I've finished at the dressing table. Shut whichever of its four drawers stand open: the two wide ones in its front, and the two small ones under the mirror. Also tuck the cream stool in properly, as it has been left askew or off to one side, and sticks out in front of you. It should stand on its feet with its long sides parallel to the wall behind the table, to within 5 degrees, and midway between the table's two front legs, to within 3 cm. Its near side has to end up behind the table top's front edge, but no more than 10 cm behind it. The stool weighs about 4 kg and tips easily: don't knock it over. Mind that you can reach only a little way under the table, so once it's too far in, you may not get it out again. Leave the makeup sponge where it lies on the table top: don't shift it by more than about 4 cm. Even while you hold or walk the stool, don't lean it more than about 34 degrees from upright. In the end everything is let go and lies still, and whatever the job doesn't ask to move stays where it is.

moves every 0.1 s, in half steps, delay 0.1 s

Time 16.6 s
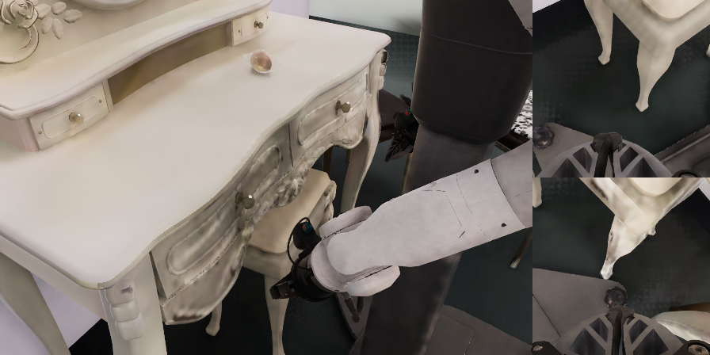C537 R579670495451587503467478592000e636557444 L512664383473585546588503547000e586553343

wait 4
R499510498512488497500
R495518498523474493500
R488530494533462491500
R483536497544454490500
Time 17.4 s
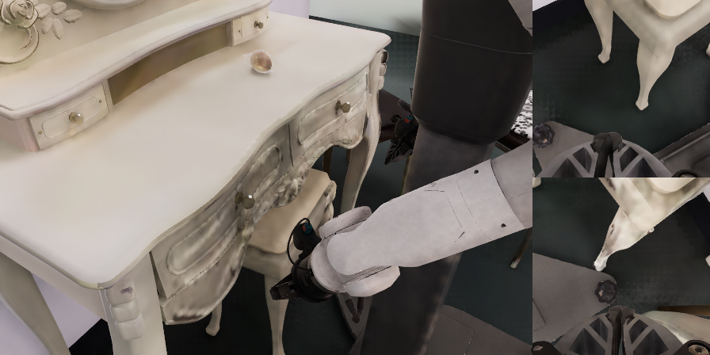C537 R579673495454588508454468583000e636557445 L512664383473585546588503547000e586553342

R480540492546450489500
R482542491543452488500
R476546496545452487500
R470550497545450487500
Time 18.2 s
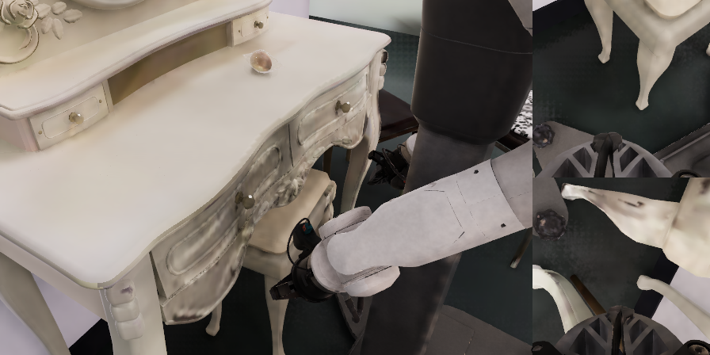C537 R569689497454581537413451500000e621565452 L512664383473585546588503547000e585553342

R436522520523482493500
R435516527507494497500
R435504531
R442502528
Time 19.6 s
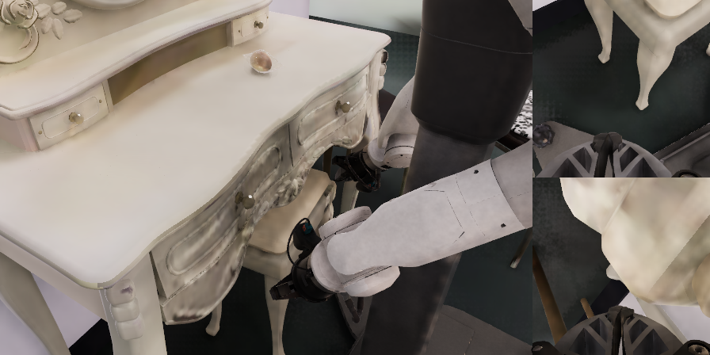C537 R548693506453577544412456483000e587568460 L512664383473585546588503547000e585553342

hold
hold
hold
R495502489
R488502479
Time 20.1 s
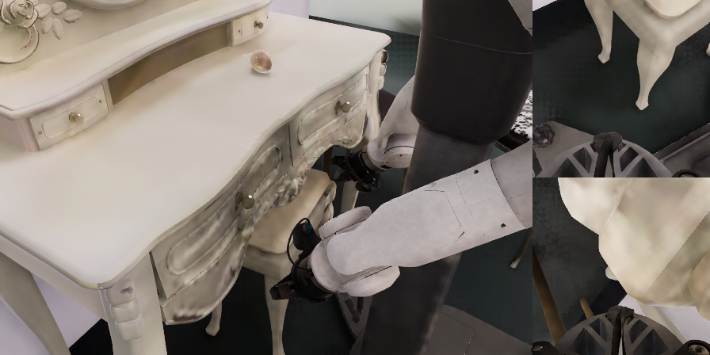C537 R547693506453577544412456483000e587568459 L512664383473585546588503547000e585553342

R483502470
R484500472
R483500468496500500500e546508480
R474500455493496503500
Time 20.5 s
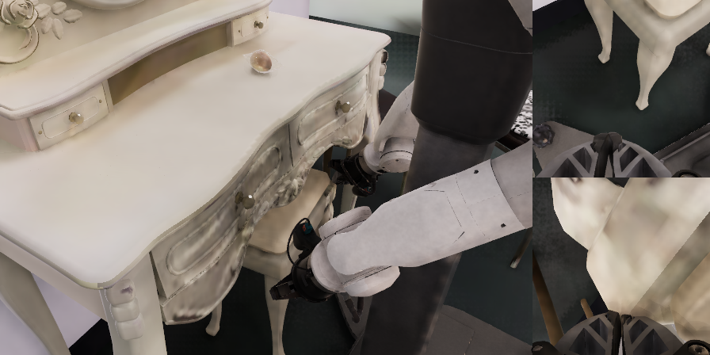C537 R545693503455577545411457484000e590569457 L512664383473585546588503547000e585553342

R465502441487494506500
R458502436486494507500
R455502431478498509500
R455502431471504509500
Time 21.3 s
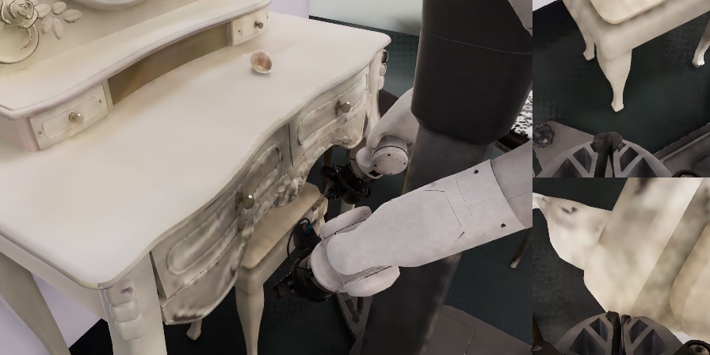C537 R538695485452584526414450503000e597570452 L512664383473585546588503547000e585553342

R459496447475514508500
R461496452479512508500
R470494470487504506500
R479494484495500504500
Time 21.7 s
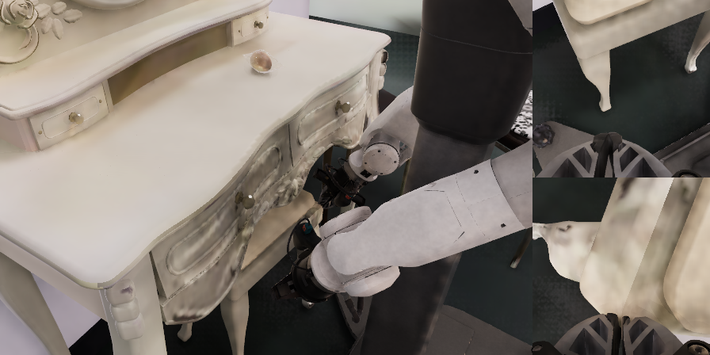C537 R533695478452586519416449519000e597570449 L512664383473585546588503547000e585553342

R507492488
R536492487
R556494473485512501500
R566496466472526498500
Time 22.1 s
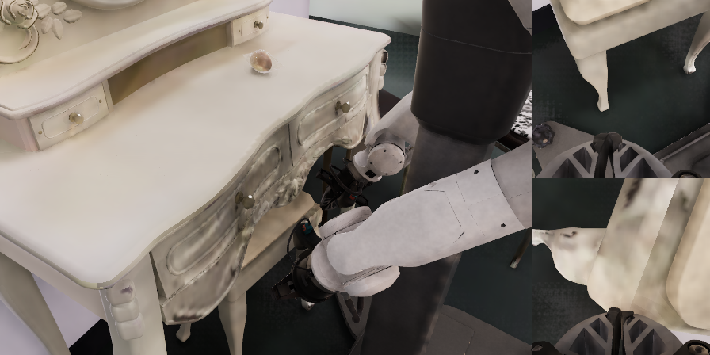C537 R537694474451586516417448522000e602570447 L512664383473585546588503547000e585553342

R560492462468534498500
R558494459465536497500
R542494453462538496500
R530494457462538496500
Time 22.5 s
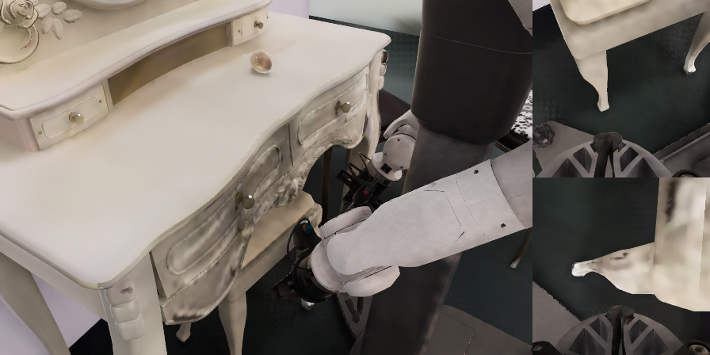C537 R548693465456590505425460553000e611568441 L512664383473585546588503547000e585553342

R504494458466540494500
R493498459471542490500
R471498458471542490500
R462500463471540490500
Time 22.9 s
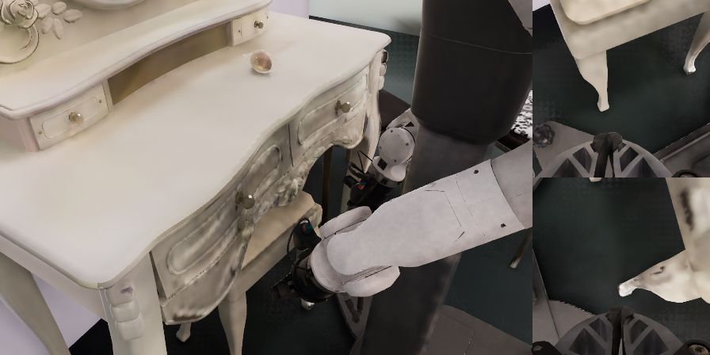C537 R550693455462592495443481580000e610568434 L512664383473585546588503547000e585553342

R464500475480530494500
R476500483485522496500
R494502492492512497500
hold
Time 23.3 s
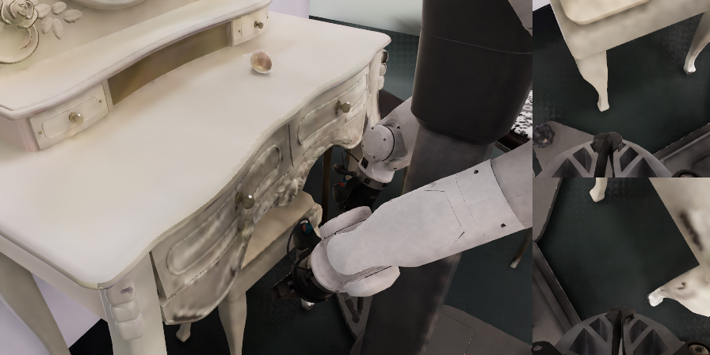C537 R544693450465593488460496592000e604568431 L512664383473585546588503547000e585553342

hold
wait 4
R494502516510490502500
R488506530520478506500
R482510544527468509500
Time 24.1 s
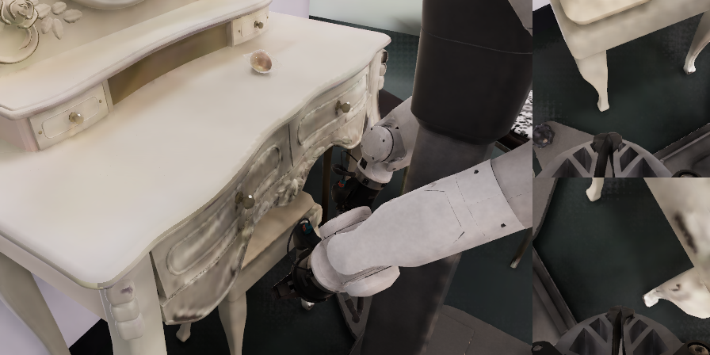C537 R543693452464593491457491590000e603569432 L512664383473585546588503547000e585553342

R481512549531464509500
R478512551533464508500
R476510547531464509500
R473506540530470508500
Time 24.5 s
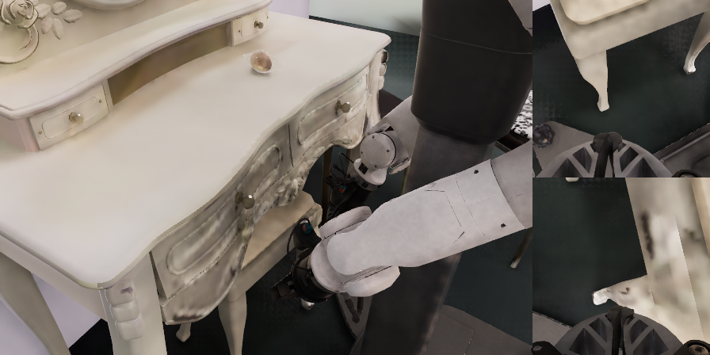C537 R538695462458590503438469572000e601570439 L512664383473585546588503547000e585553342

R473502531528478507500
R473500526518490505500
R477502535512500503500
R473500546511502499500
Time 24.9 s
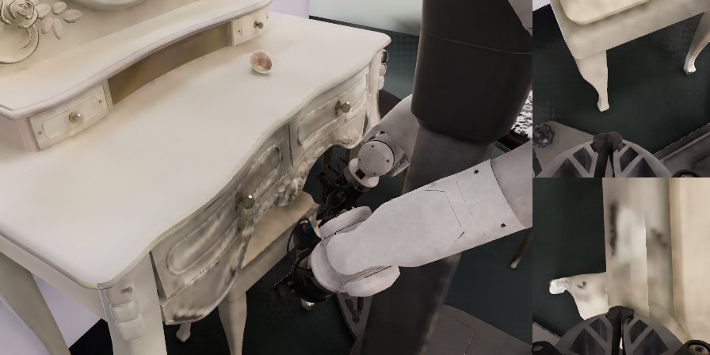C537 R533696468453587512432455558000e596570443 L512664383473585546588503547000e585553342

R466496554510502497500
R458490556508502503500
R460490550507502505500
R475492532
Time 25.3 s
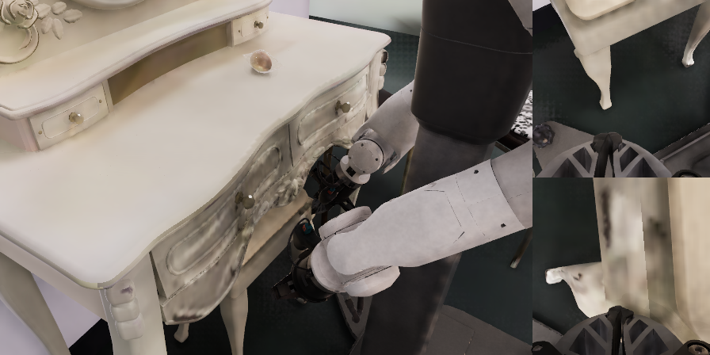C537 R530697475455588517432454557000e589570447 L512664383473585546588503547000e585553342

R484492517
R488492512
R488492512
R487492511
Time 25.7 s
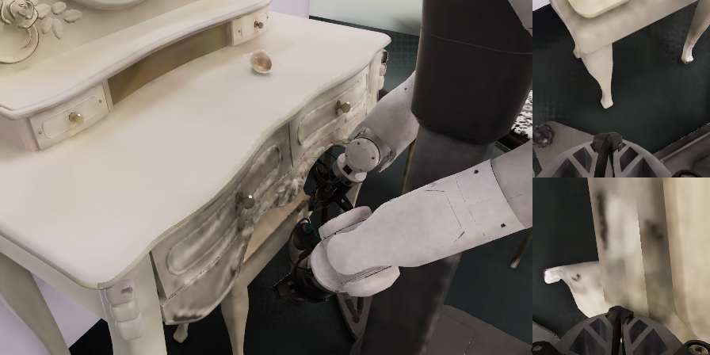C537 R529697477455587518432453557000e587569449 L512664383473585546588503547000e585553342

R488494512
R491494509
R492496506
R496498502
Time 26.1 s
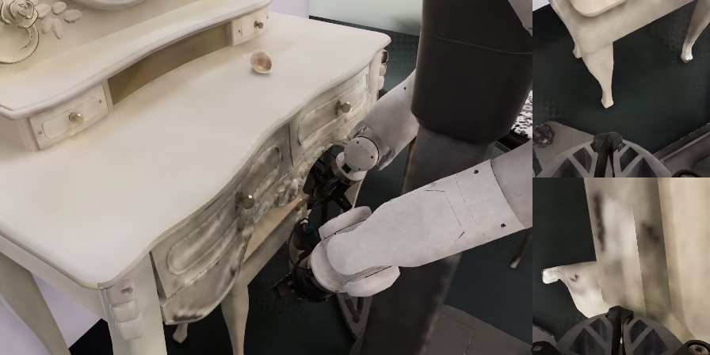C537 R528696478454587519433452556000e587569449 L512664383473585546588503547000e585553342

hold
hold
R523498484 L500500500500500500540
R550496469 L500500500500500500540
R583502451 L500500500500500500540
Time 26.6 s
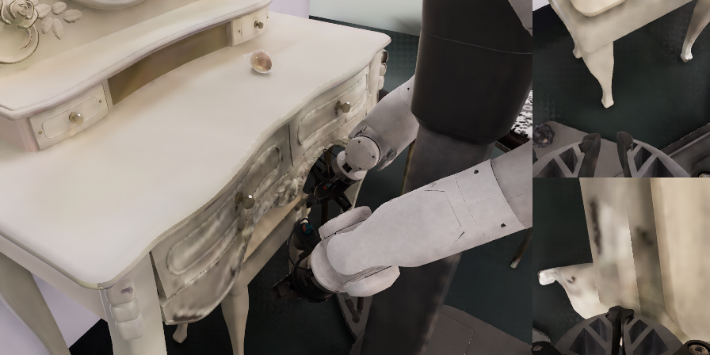C537 R528695478452586519434450556000e591570447 L512664383473585546588503547021e585553342

R602506440 L500500500500500500540
R594494446488510497540 L500500500500500500538
R582480454479522502540 L500500500500500500523
R567460468473532504540 L500500500500500500507
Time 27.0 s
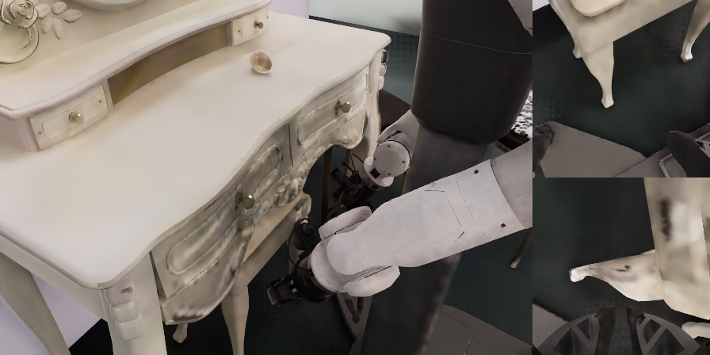C537 R543692469452586518437453562020e607568438 L512664383473585546588503547079e585553342

R560448469469538504540
R546442476468542507538
R543444479466542508523
R540446481466542508508
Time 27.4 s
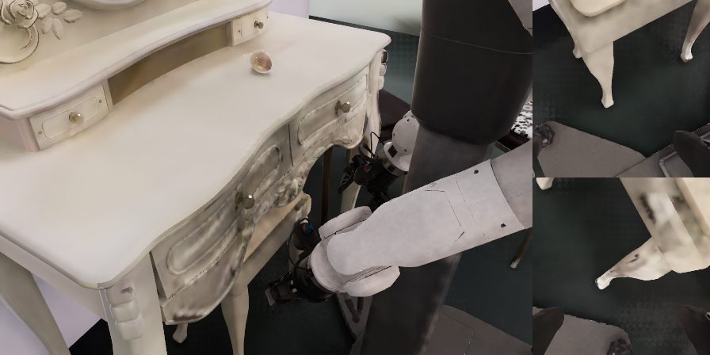C537 R551681465451586512461466586077e620563426 L512664383473585546588503547082e585553342

R540446481468540507500
R538448482467540505500
R538450482467540505500
R531462485476530505500
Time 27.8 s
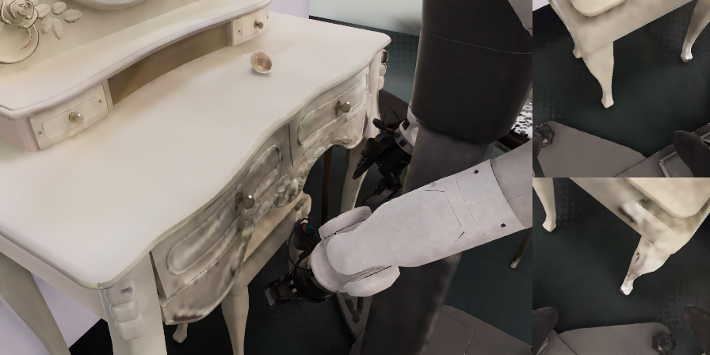C537 R556669463448585506490487599081e625557417 L512664383473585546588503547082e585553342

R528474484483520502500e518480482
R520490486488510499500e515488495
R513502485
R509506487
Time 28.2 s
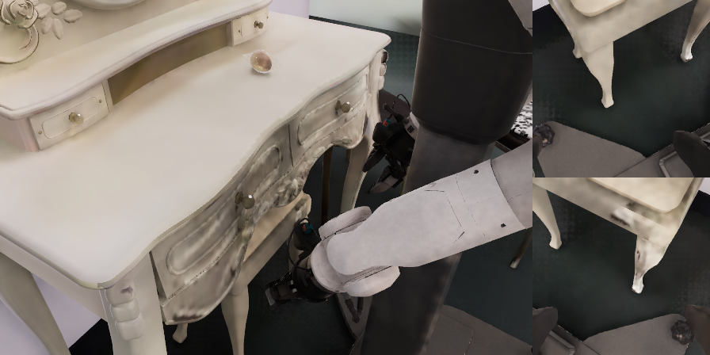C537 R559663462447584505504496600081e627554413 L512664383473585546588503547082e585553342

R510506489
R510506489
R506506490
R504504494
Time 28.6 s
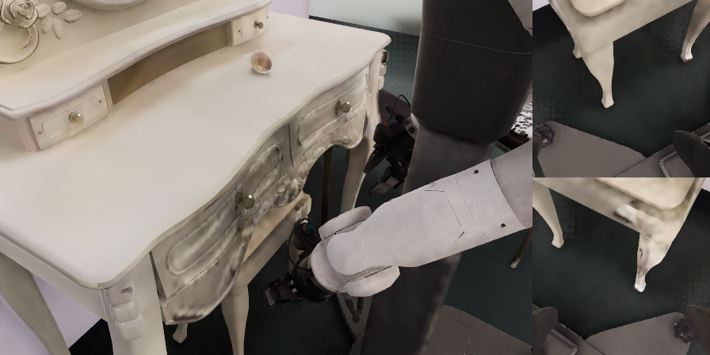C537 R560664461447585504503497600081e627554413 L512664383473585546588503547082e585553342

R503502496
hold
hold
hold
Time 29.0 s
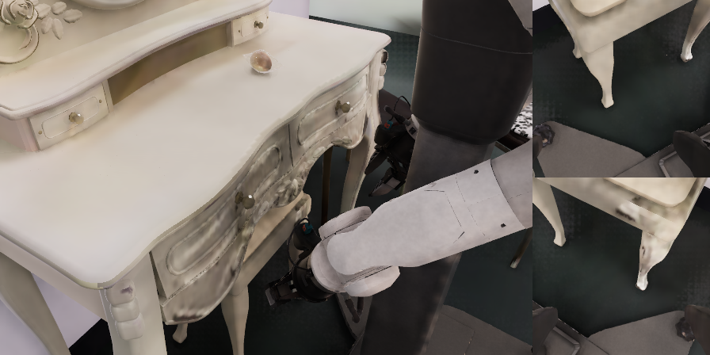C537 R560664461447585504503497600081e627554413 L512664383473585546588503547082e585553342

hold
hold
hold
hold
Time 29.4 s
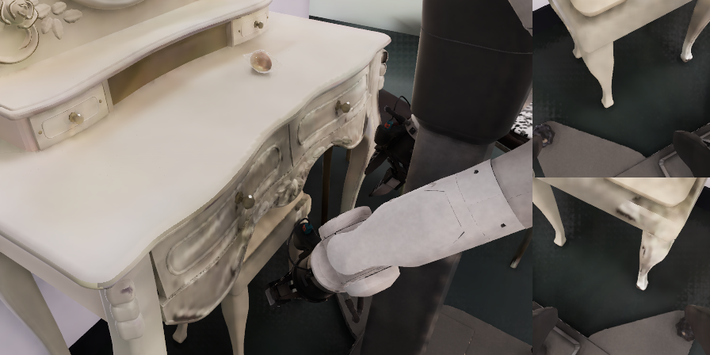C537 R560664461447585504503497600081e627554413 L512664383473585546588503547082e585553342

hold
hold
hold
hold
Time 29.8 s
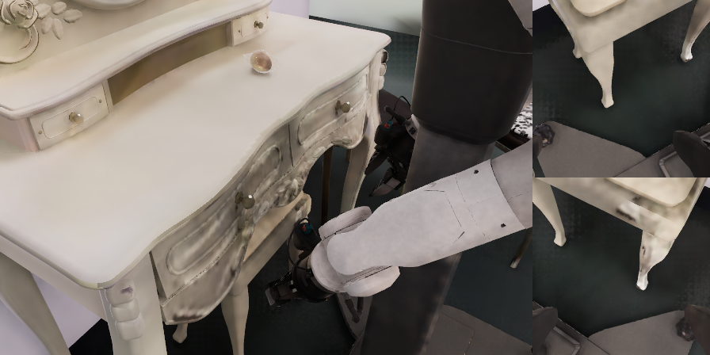C537 R560664461447585504503497600081e627554413 L512664383473585546588503547082e585553342

hold
hold
hold
hold
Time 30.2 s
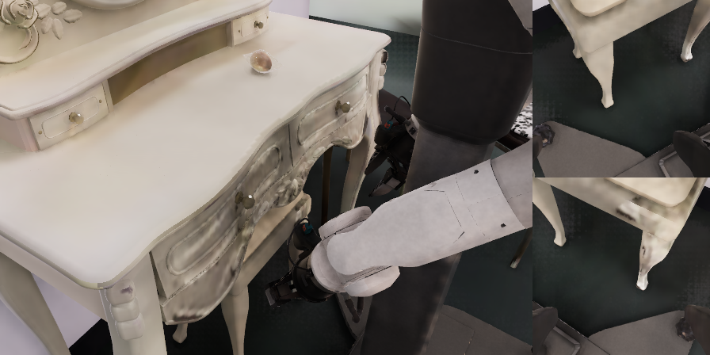C537 R560664461447585504503497600081e627554413 L512664383473585546588503547082e585553342

done
